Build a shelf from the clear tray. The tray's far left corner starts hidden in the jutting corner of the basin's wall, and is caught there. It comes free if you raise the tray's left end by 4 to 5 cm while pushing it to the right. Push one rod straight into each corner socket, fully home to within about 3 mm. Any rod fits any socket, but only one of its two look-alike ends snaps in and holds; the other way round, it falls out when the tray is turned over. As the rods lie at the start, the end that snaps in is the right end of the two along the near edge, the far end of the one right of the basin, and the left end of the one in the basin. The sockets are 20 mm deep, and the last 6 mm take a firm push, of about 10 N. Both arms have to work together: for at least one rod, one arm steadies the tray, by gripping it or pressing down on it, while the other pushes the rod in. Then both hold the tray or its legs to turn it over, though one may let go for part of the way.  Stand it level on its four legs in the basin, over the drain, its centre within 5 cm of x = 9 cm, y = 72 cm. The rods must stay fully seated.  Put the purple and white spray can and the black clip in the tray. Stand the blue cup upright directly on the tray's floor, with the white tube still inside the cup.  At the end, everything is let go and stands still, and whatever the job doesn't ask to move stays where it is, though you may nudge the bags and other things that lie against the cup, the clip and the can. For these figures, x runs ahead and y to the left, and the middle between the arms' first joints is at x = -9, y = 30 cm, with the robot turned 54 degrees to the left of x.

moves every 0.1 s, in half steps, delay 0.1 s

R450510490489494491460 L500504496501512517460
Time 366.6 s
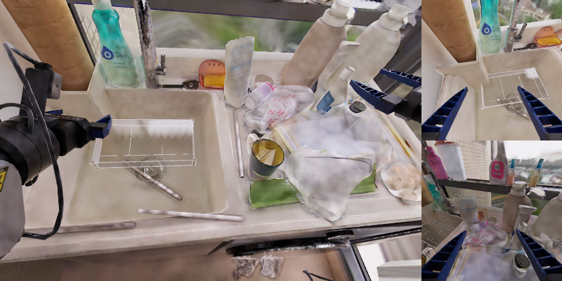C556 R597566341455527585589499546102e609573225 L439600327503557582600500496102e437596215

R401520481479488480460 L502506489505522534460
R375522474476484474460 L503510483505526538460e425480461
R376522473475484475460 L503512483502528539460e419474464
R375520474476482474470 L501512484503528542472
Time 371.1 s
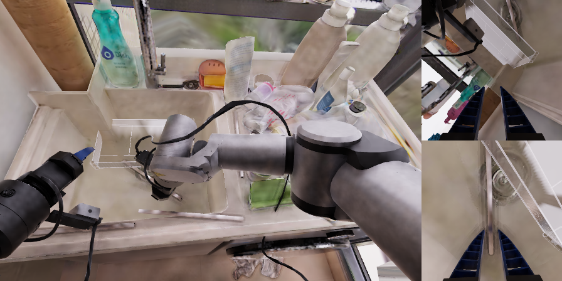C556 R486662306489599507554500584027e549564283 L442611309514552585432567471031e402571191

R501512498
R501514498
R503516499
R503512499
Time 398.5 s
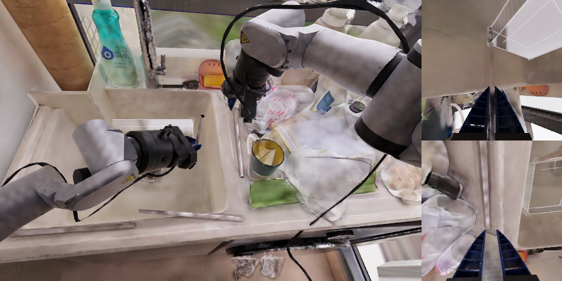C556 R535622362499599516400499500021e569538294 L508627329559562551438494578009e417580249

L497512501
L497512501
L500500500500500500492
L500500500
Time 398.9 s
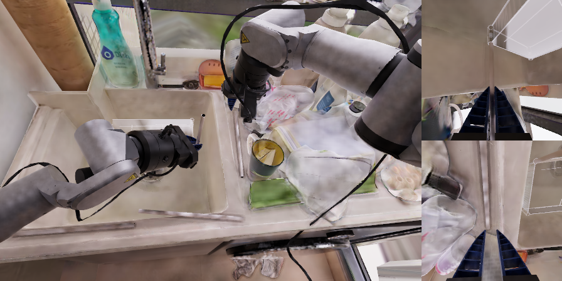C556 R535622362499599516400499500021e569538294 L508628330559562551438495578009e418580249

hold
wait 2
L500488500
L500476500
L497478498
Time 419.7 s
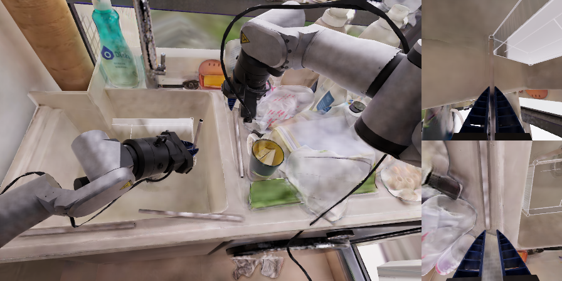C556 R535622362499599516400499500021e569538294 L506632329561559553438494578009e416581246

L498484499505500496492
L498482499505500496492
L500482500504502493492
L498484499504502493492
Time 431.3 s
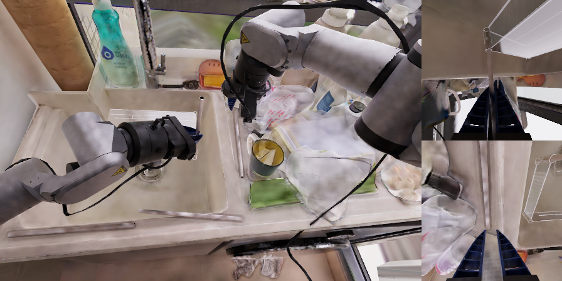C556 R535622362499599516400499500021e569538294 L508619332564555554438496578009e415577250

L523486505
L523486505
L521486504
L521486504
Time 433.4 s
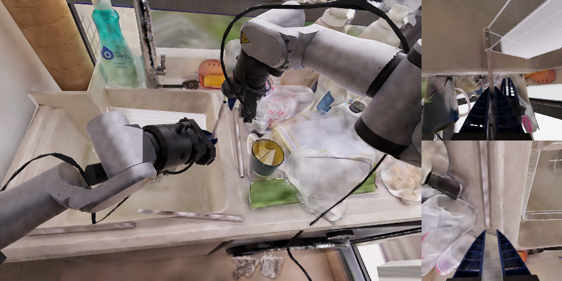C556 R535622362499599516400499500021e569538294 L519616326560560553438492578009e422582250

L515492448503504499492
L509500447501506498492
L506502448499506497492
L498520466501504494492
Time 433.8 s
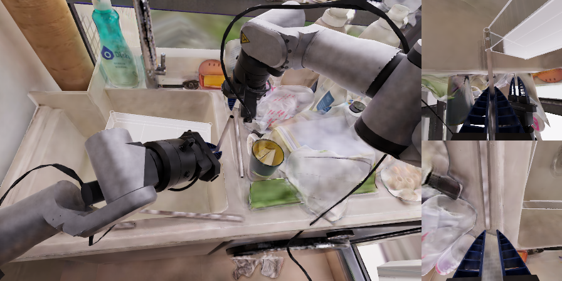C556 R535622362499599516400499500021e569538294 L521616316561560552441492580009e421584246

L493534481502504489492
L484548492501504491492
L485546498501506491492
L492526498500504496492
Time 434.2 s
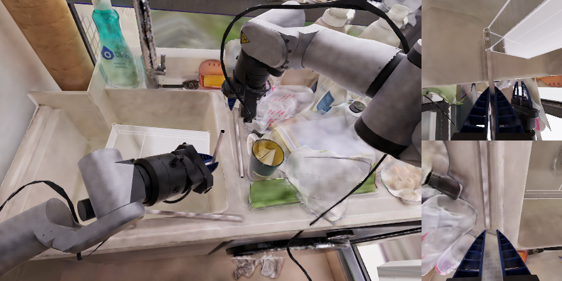C556 R535622362499599516400499500021e569538294 L519624313568555550443496582009e417585241

L492516502500500496492
L494510506504500490491
L486516510500502496491
L487510513e483478524
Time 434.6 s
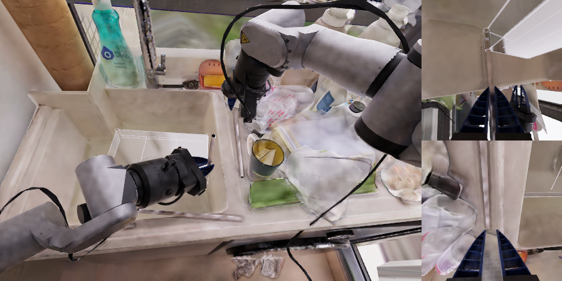C556 R535622362499599516400499500021e569538294 L516629314570552549444498583009e415583240

L493498515
L495500511503504502492
L496500510
L494500510
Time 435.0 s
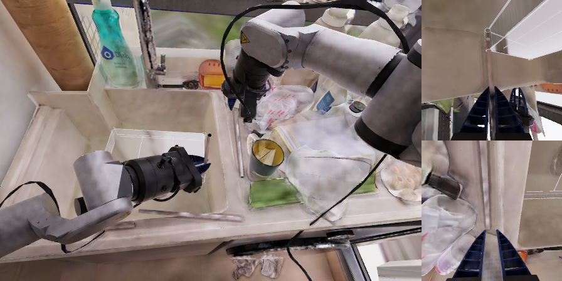C556 R535622362499599516400499500021e569538294 L514629316570553548445497583009e413580244

L496498510500502500492
L499502509500504504492
L501508510502502508492
L499508509502500508492
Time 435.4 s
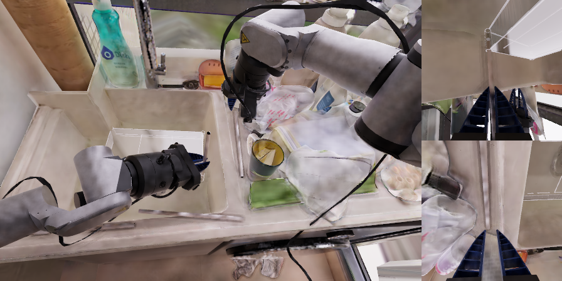C556 R535622362499599516400499500021e569538294 L514631317569555547446495584009e412578246

L502500504
hold
hold
hold
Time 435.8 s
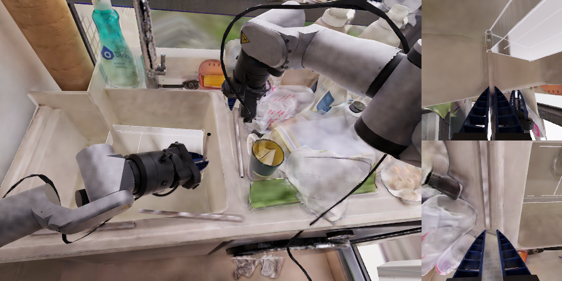C556 R535622362499599516400499500021e569538294 L514631318568556547446494584009e414579247

L506488501498496503492
L510476504496490507492
L514466504496488507492
L517460506497488505492
L517452506500492504492
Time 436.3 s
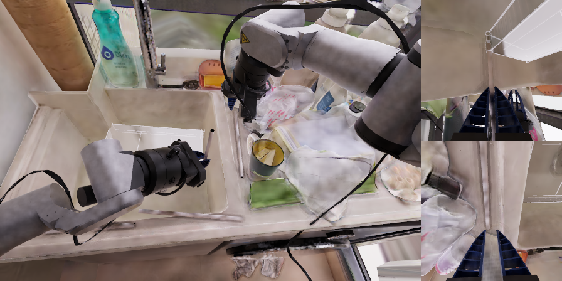C556 R535622362499599516400499500021e569538294 L515627319560562550439494579009e417581247

L517444506501496503492
L523440505502498501492
L527442502503500502492
L525464482503506499492
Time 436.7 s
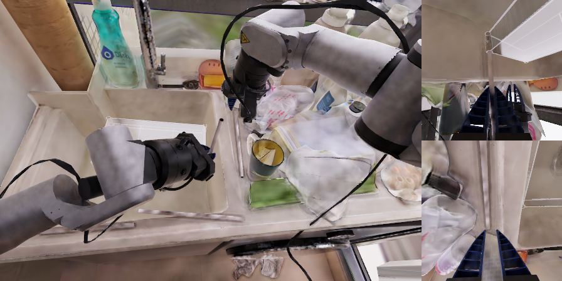C556 R535622362499599516400499500021e569538294 L518618318556565551437493578009e420582250

L521484466504508498492
L506518468500508496492
L496536479499508490492
L485548493501506491492
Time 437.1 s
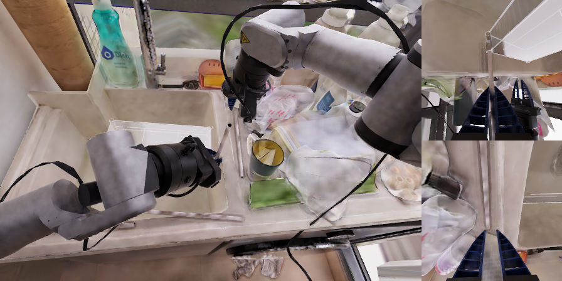C556 R535622362499599516400499500021e569538294 L520619313562562548442495581009e419582248

L484548495501504491492
L490528496500502493492
L490518501500500493492e486492496
L491512506502502492492
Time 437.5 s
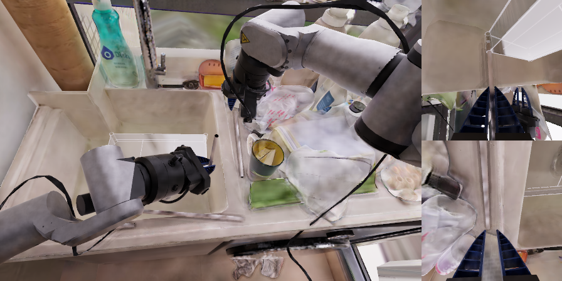C556 R535622362499599516400499500021e569538294 L518626313566558547443498582009e415581245

L485516512
L488506516501504498492
L493500512
L493500512502502501492
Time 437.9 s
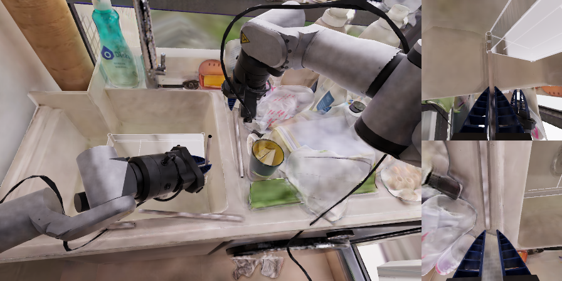C556 R535622362499599516400499500021e569538294 L515629315568557546444499583009e413579246

L496502510
L494500513502502501492
L495500511
L499502509501502506492
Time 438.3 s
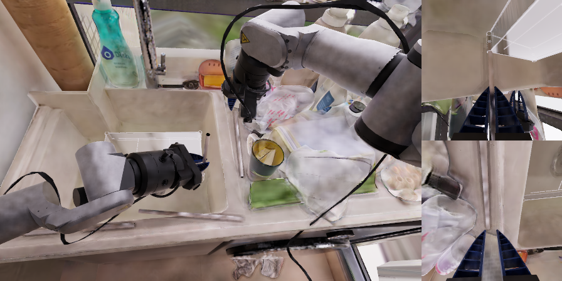C556 R535622362499599516400499500021e569538294 L514630317568558546445498584009e413577248

L503506507500502507492
L507502504500502504492
L504500500
hold
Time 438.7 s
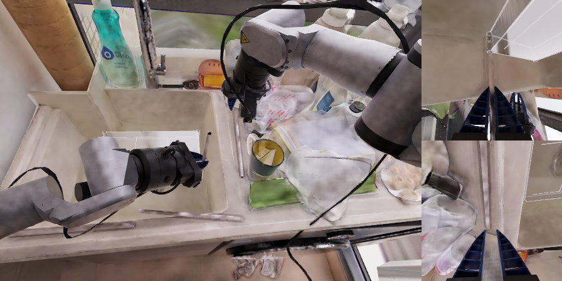C556 R535622362499599516400499500021e568538294 L514631318566561545446496584009e413577250

hold
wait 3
R502504497497500501500
R504508493496500500500
R502512492496500500500
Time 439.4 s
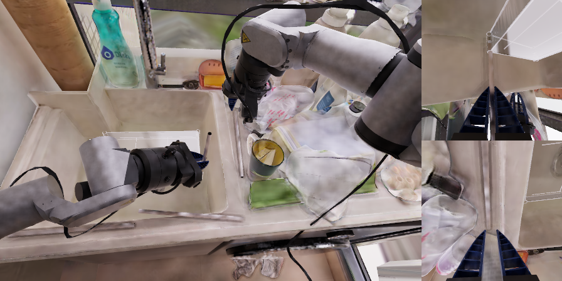C556 R536623362499599516400499500021e568538294 L514631318566561545446496584009e413577250

R501512491496498500500
R501512491494500501500
R501512491494500501500
R502512489494500501500
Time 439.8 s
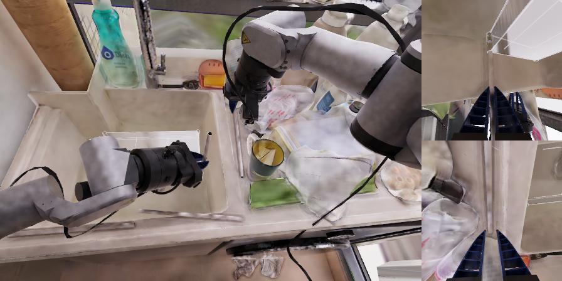C556 R537625361499599513400499499021e567539294 L514631318566561545446496584009e413577250

R501510491
R501512494496500500500
R499514494e487500502
R498514496
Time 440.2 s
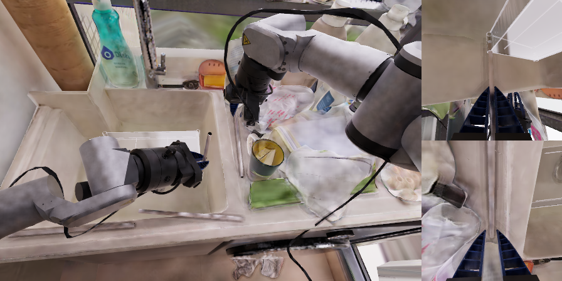C556 R537627359499600509400499500021e566540294 L514631318566561545446496584009e413577250

R502510501
R498512499
R497516498
R499516497
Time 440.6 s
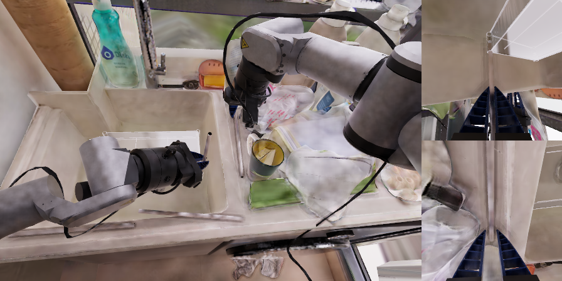C556 R537629360499600510400499500021e565540294 L514631318566561545446496584009e413577250

R499514497
R498512499
R500500500
R500500500
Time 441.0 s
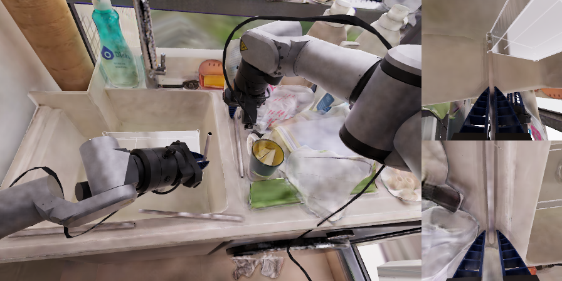C556 R537630360499600510400499500021e564541294 L514631318566561545446496584009e413577250

hold
R498500499
R497500498
R497500498
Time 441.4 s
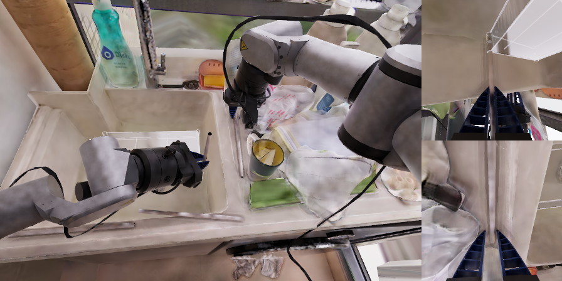C556 R538630360499600510400499500021e563541294 L514631318566561545446496584009e413577250

R497500498500500500480
R497500498500500500480
R498500499500500500492
R502500501500500500494
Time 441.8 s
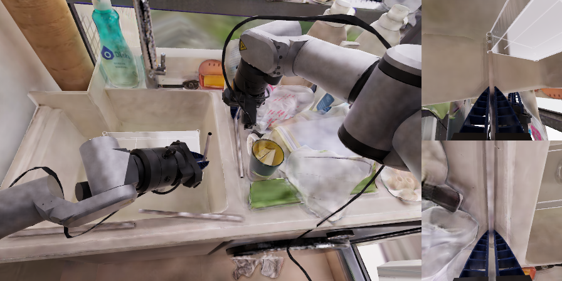C556 R537630360499600510400499500008e563541294 L514631318566561545446496584009e413577250

R502500501500500500494
R500500500500500500494
hold
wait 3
R488474497501522503494 L500500500500500500522
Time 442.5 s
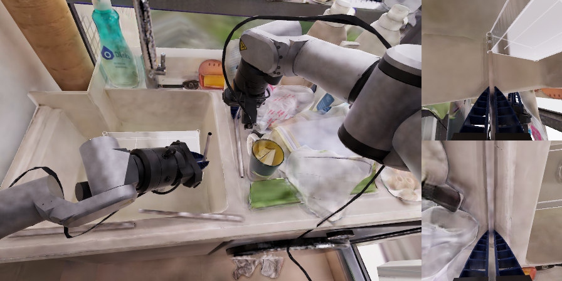C556 R537630360499600510400499500008e564540294 L514631318566561545446496584009e413577250

R475446494501544503494 L500500500500500500522
R476412485501536510493 L502500501500500500516
R485394474504526517493
R499384471505520519493
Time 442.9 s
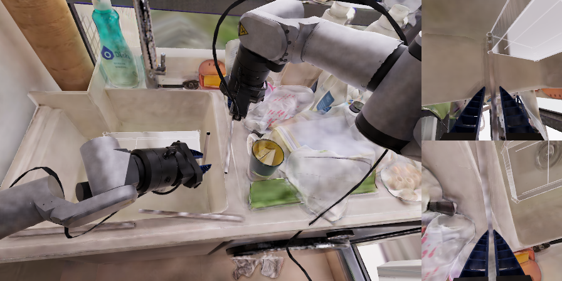C556 R534615356495599511404492528008e572533294 L515631318566560545446496584029e413576250

R495384466504516521493 L496500502
R489386468504518521493 L473456490500498500500
R482388468501520522493 L451412477498496496500
R441424470494524522493e505456496 L425414477492480483500
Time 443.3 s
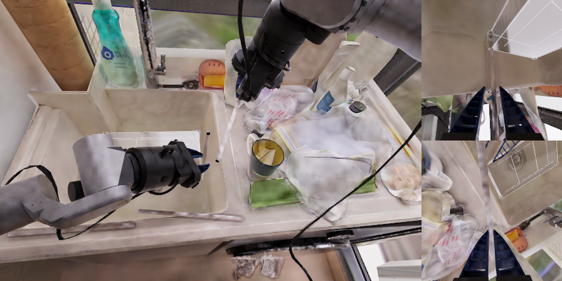C556 R531592349482597513412478542008e584524291 L510622315566560545445498584029e408574246

R404458476486528522493e467472512 L403440478486466473500
R385482476483528520493 L393462476481462470500
R382490479480528521493 L393464479481460467500
R380496478479528522493 L396462485483458466500
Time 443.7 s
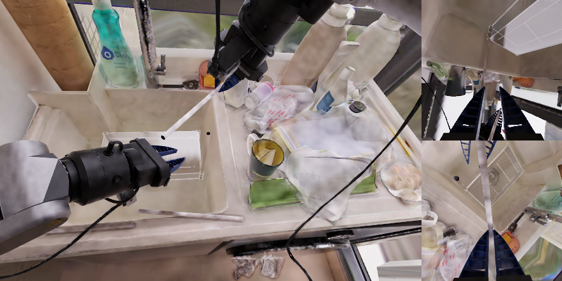C556 R513587344470595508426472561008e580520292 L493612311566552554430519569029e396568232

R381498480478530524493 L399462489485458467500
R398520482475532525493 L411454511497458467500
R416544484473534528493 L424446528507456469500
R433562482470534529493 L430442537513454468500
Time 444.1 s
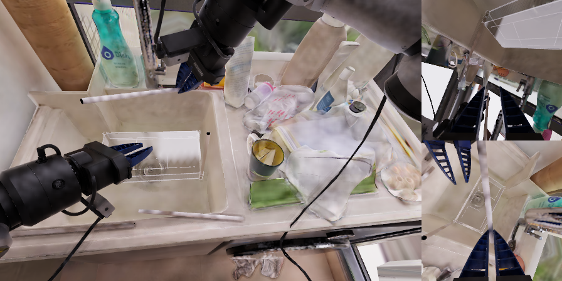C556 R490588341454589501448472581008e570525295 L475602312559540570420541544029e393567211

R439568484469532528493 L431440540513454468500
R440568487469534528493 L429442539511454467500e580562439
R438568486469534528493 L429440539513454468500
R465542488483518516493 L459466521508474484500
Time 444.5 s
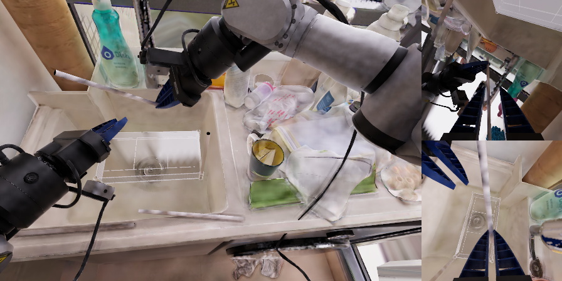C556 R476603338434575497479486597008e568538294 L459588322536518591422559520029e407579197

R491516492495506504493 L485490505501492494500
L496500500
hold
hold
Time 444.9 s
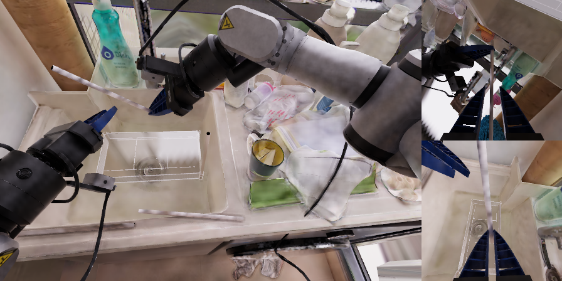C556 R474605337433574497482488598008e567542293 L458586322534516593423561518029e414584196

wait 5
L509504524505496503500
L520508548510494504500
L530508558506496501500
L528506562504498500500
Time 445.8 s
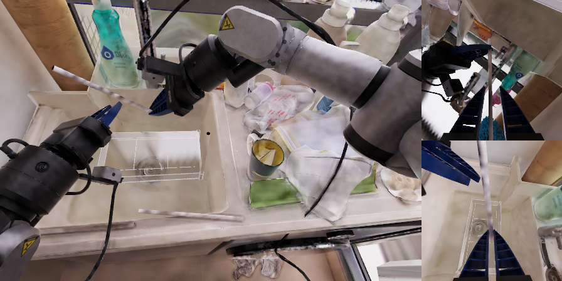C556 R474605337433574497482487598008e568542293 L460588330530514594421559516029e419588200

L517502537
L507500511
hold
hold
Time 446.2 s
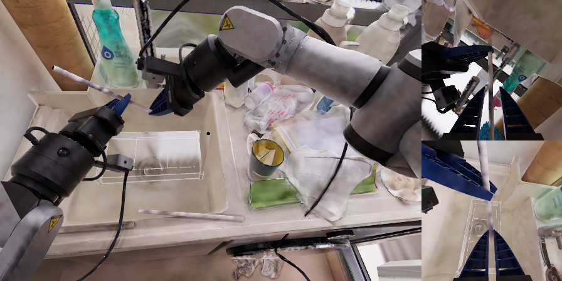C556 R474605337433574497482487598008e568542293 L462588334530512595421559517029e422591205

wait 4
L502500501500500500471
L502500501500500500471
L500500500500500500484
L500500500500500500492
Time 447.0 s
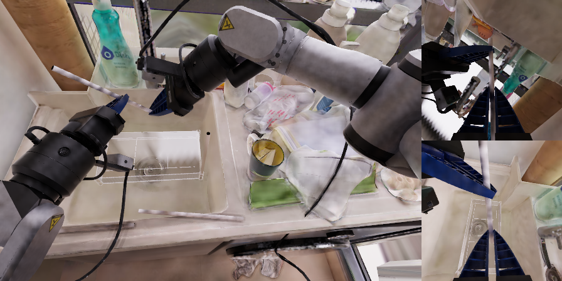C556 R475605337433574497482487598008e568542293 L462588334530512595421559517009e422591205

L500500500500500500492
L500500500500500500492
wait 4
R500500500500500500523
R500500500500500500523
R500500500500500500517
hold
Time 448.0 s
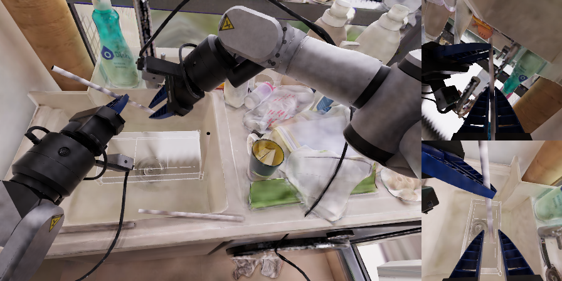C556 R475605337433574497482487598030e568541293 L462588334530512595421559517009e422591205

hold
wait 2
R528490489493510493500
R555482475487522487500
R540524466485530482500 L472528488492494516492
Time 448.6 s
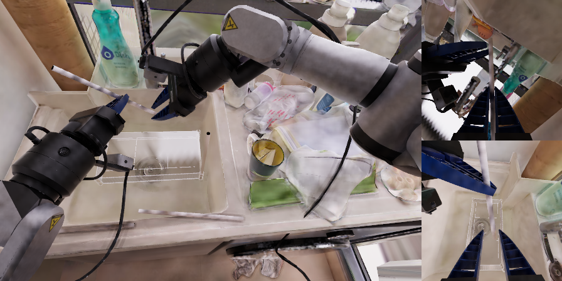C556 R480603335436577499491494599030e570540293 L462588334530512595421559517009e422591204

R510570457483534478500 L444554477486488531492
R480600464488526481500 L438584476480486537492
R460606485497518486500 L449600480480486537492e552514473
R456614492498518487500e426558494 L444590508478486536492e554522508
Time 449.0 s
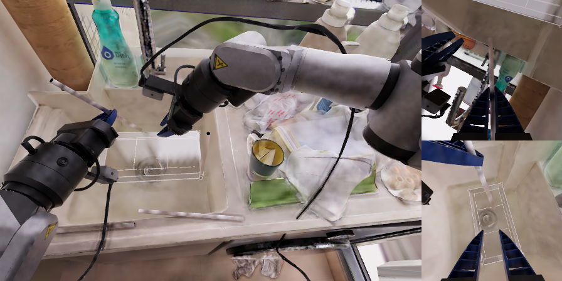C556 R478621331447585506513501599030e568542292 L452604331516530594407536505009e424591203

R457616494499518486500e418562485 L431574532477486533492
R454614491498518487500 L424532566482490533492
R453612492498518487500 L424514582482494529492
R474568493498512492500 L422508588485494528492
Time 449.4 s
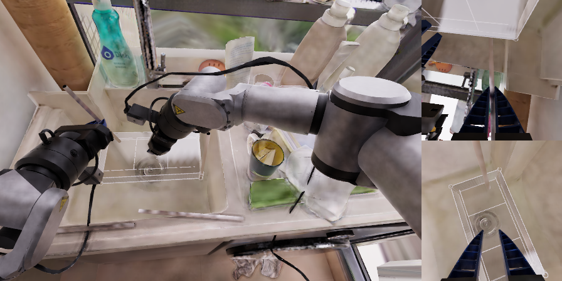C556 R471637330454588511523500597030e555551291 L439615339502546589402517494009e427594210

R500500500500500500500 L500500500500500500492
R500500500500500500500 L500500500500500500492
R513498543507510500500 L484518507492498505492
R499516502 L482494517
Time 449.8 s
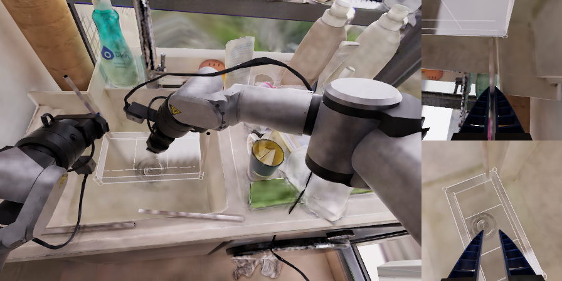C556 R471641334456589515528498596030e553551290 L433617345497550587401509492009e424593218

R497502498
hold
hold
R497502498499498497500 L495502504
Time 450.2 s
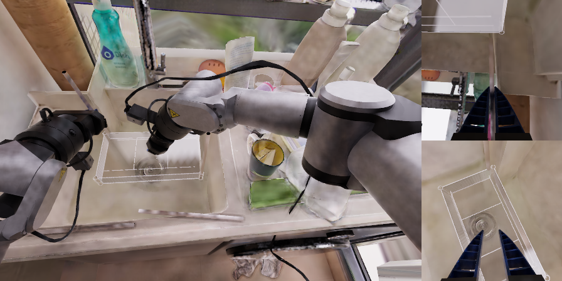C556 R471641334456589515529498596030e551552290 L433616346497550587401508492009e424592220

R497506498 L493504507499500502492
R495504497498500499500 L492504509500500504492
R497506498497500498500 L492504509e516506508
R497506498 L494504510498498503492e520506510
